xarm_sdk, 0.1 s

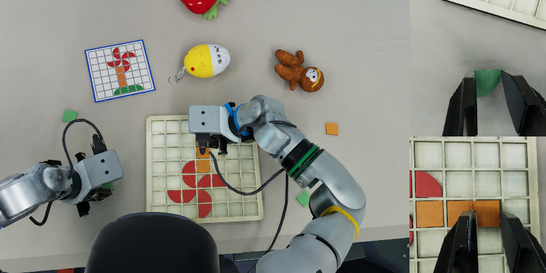R 304 -97 21, 11 49 -86, 99 -8 9, 24. L 223 95 34, 17 -45 -88, -96 -26 -5, 23. Camera 1 1 850, 34 -11 -93, -11 -99 7
right.set_servo_cartesian([303.6, -97.1, 21.3, 174.3, -29.7, 88.4])
right.set_gripper_position(246)
left.set_servo_cartesian([222.7, 95.3, 34.5, -177.0, -28.7, -76.1])
left.set_gripper_position(243)

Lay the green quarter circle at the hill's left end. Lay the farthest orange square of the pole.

right.set_servo_cartesian([307.5, -94.5, 26.2, 172.7, -29.8, 89.7])
right.set_gripper_position(200)
left.set_servo_cartesian([222.6, 95.3, 34.4, -177.0, -28.7, -76.1])
left.set_gripper_position(207)
